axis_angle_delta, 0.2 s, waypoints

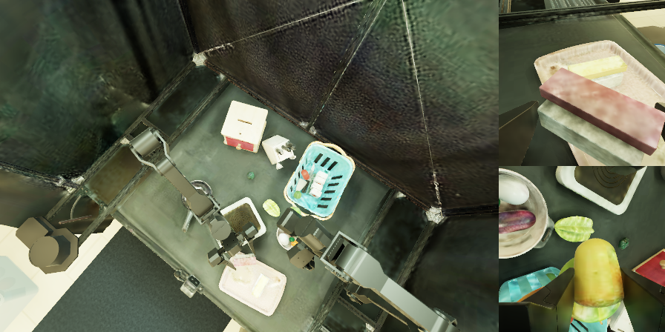R 27 -157 210, 9 48 -87, -2 88 48, 26. L -149 -95 84, -29 -86 -43, -95 31 1, 73. Camera -68 -57 971, 22 15 -96, 58 -82 0

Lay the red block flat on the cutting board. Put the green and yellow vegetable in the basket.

right position: 6.3 0.7 0.7; rotation: 0.04 0.43 -0.90 23.3; gripper: 1.6
left position: -5.7 -2.7 -1.0; rotation: -0.08 -0.05 -1.00 9.2; gripper: 6.2
